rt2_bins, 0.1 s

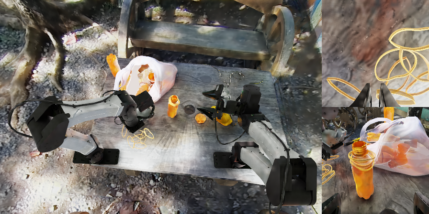R 210 -148 163, 34 91 -22, 94 -35 -2, 76. L 125 148 48, -1 0 -100, -75 -66 1, 11. Camera -189 11 878, 46 2 -89, 3 -100 -1

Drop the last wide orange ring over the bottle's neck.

0 128 128 128 128 128 128 60 128 128 128 128 128 128 227
